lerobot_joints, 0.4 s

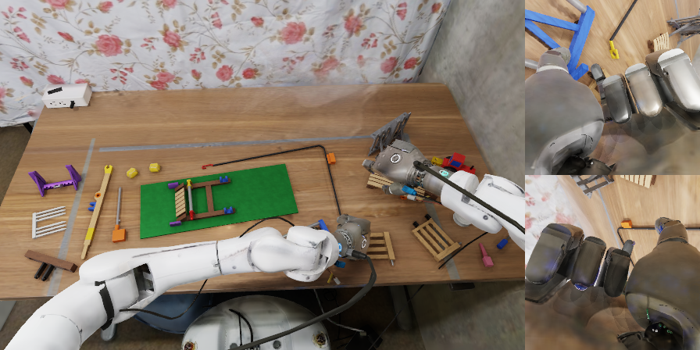R joints -89 -69 25 -117 -53 23 14, 502 -329 168, 38 -18 -91, -85 -45 -27, 38, tips -46 -142 241, -45 -189 241, -19 -147 138, 2 -149 134, 22 -157 126. L joints 13 12 84 -102 89 -19 -46, 397 -216 49, 64 23 -73, 33 -94 0, 33, tips -72 148 226, -73 191 227, -35 155 127, -17 158 124, 2 165 116. Camera 33 -8 896, 56 -3 -83, -6 -100 0
{"right_j1.pos": -88.9, "right_j2.pos": -68.9, "right_j3.pos": 25.0, "right_j4.pos": -116.6, "right_j5.pos": -53.0, "right_j6.pos": 23.4, "right_j7.pos": 13.9, "right_grip.pos": 41, "right_thumb_x.pos": -46.4, "right_thumb_y.pos": -141.5, "right_thumb_z.pos": 240.5, "right_index_x.pos": -44.8, "right_index_y.pos": -189.4, "right_index_z.pos": 241.5, "right_middle_x.pos": -18.6, "right_middle_y.pos": -147.4, "right_middle_z.pos": 138.3, "right_ring_x.pos": 2.3, "right_ring_y.pos": -149.3, "right_ring_z.pos": 133.6, "right_little_x.pos": 22.3, "right_little_y.pos": -156.7, "right_little_z.pos": 125.9, "left_j1.pos": 13.1, "left_j2.pos": 12.3, "left_j3.pos": 83.6, "left_j4.pos": -101.9, "left_j5.pos": 88.9, "left_j6.pos": -18.5, "left_j7.pos": -46.0, "left_grip.pos": 35, "left_thumb_x.pos": -72.0, "left_thumb_y.pos": 148.0, "left_thumb_z.pos": 226.2, "left_index_x.pos": -73.1, "left_index_y.pos": 190.9, "left_index_z.pos": 226.8, "left_middle_x.pos": -35.1, "left_middle_y.pos": 155.0, "left_middle_z.pos": 127.3, "left_ring_x.pos": -16.7, "left_ring_y.pos": 158.2, "left_ring_z.pos": 123.7, "left_little_x.pos": 1.6, "left_little_y.pos": 164.7, "left_little_z.pos": 116.3}

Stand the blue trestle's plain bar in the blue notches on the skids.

{"right_j1.pos": -88.8, "right_j2.pos": -68.9, "right_j3.pos": 24.9, "right_j4.pos": -116.6, "right_j5.pos": -53.0, "right_j6.pos": 23.4, "right_j7.pos": 13.9, "right_grip.pos": 40, "right_thumb_x.pos": -46.3, "right_thumb_y.pos": -141.5, "right_thumb_z.pos": 240.5, "right_index_x.pos": -44.8, "right_index_y.pos": -189.4, "right_index_z.pos": 241.5, "right_middle_x.pos": -18.6, "right_middle_y.pos": -147.4, "right_middle_z.pos": 138.3, "right_ring_x.pos": 2.2, "right_ring_y.pos": -149.3, "right_ring_z.pos": 133.6, "right_little_x.pos": 22.3, "right_little_y.pos": -156.7, "right_little_z.pos": 125.9, "left_j1.pos": 12.6, "left_j2.pos": 13.0, "left_j3.pos": 83.3, "left_j4.pos": -99.5, "left_j5.pos": 88.8, "left_j6.pos": -18.9, "left_j7.pos": -42.9, "left_grip.pos": 25, "left_thumb_x.pos": -69.8, "left_thumb_y.pos": 152.5, "left_thumb_z.pos": 224.9, "left_index_x.pos": -70.7, "left_index_y.pos": 185.6, "left_index_z.pos": 225.8, "left_middle_x.pos": -35.1, "left_middle_y.pos": 155.0, "left_middle_z.pos": 127.3, "left_ring_x.pos": -16.7, "left_ring_y.pos": 158.2, "left_ring_z.pos": 123.7, "left_little_x.pos": 1.6, "left_little_y.pos": 164.7, "left_little_z.pos": 116.3}
